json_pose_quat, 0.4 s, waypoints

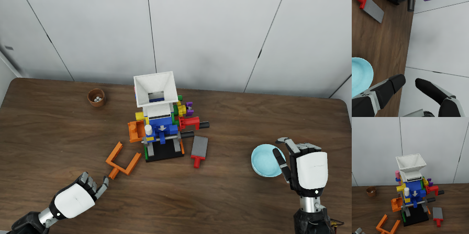R 404 -315 249, 75 37 -56, 54 15 83, 13, tips 0 140 178, -6 170 174, -16 123 108, -30 128 112, -51 130 118. L 295 209 106, 69 -12 -71, 16 -94 31, 41, tips 49 130 169, 46 190 164, 39 129 100, 54 131 101, 76 130 103. Camera 102 -56 1005, 44 4 -90, 8 -100 0
{"right": {"position": [0.404, -0.315, 0.249], "rotation": [0.227, 0.506, 0.723, 0.412], "gripper": 0.013, "thumb": [0.000, 0.140, 0.178], "index": [-0.006, 0.170, 0.174], "middle": [-0.016, 0.123, 0.108], "ring": [-0.030, 0.128, 0.112], "little": [-0.051, 0.130, 0.118]}, "left": {"position": [0.295, 0.209, 0.106], "rotation": [0.118, 0.916, 0.132, 0.359], "gripper": 0.041, "thumb": [0.049, 0.130, 0.169], "index": [0.046, 0.190, 0.164], "middle": [0.039, 0.129, 0.100], "ring": [0.054, 0.131, 0.101], "little": [0.076, 0.130, 0.103]}}

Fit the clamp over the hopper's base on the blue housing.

{"right": {"rotation": [0.227, 0.507, 0.723, 0.411], "gripper": 0.019, "index": [-0.006, 0.169, 0.174]}, "left": {"position": [0.281, 0.199, 0.072], "rotation": [0.116, 0.893, -0.019, 0.434], "gripper": 0.038}}
